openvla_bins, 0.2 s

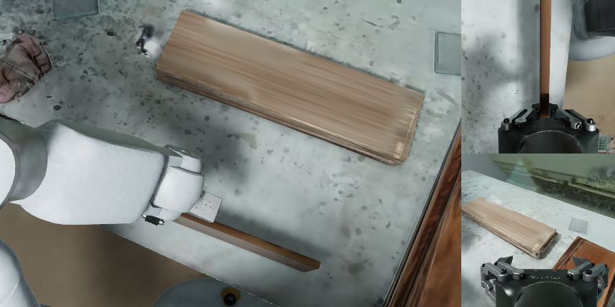R 479 146 804, -20 -59 78, 97 -22 8, 102. L -140 102 940, -18 21 96, -36 90 -26, 15. Camera 1151, 0 -29 -96

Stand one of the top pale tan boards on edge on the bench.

128 128 128 128 128 128 255 128 131 134 128 128 128 0
